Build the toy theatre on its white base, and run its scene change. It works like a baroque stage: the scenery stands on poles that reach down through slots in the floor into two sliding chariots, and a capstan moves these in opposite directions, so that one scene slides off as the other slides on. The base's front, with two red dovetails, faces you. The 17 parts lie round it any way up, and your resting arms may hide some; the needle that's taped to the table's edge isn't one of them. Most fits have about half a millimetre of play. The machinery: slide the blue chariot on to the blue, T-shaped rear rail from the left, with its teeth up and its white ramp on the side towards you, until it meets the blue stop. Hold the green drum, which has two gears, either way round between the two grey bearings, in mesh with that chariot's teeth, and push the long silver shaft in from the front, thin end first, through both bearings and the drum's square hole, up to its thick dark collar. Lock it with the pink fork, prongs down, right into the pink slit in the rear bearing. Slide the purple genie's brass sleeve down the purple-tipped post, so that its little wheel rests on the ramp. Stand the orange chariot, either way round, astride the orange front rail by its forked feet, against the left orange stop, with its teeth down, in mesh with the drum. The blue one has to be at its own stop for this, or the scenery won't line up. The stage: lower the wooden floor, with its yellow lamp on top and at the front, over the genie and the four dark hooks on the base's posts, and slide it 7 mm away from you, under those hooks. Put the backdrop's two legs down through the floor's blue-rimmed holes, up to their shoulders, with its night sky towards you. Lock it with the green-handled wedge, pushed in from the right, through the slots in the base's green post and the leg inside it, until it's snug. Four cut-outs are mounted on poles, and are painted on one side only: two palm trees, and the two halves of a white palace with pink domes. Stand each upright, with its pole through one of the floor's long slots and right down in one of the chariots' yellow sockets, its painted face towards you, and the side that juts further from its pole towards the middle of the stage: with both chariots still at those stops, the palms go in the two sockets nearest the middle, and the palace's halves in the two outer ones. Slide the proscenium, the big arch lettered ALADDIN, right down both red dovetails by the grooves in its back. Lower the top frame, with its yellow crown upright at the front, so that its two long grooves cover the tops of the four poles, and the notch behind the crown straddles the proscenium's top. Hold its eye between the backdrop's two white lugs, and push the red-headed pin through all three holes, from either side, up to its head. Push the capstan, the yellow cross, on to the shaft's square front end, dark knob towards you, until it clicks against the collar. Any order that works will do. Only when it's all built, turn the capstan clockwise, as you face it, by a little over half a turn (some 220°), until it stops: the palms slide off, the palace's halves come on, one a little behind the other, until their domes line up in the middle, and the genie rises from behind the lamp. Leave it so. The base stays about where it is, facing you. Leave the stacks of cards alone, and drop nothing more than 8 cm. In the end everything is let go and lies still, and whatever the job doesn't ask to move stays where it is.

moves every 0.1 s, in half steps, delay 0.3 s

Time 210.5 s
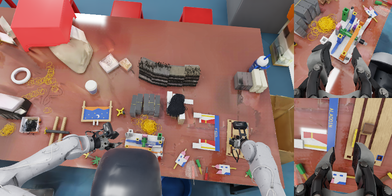C564 R624822341493587549600508500033e615726243 L466800334582549529538490408035e361733268

R540548513499516494500 L443478497494478501500
R526534511499510496500 L439480500494476501500
R519526508500506498500 L439480498494474499500
R513520506500506498500 L443484497494476501500
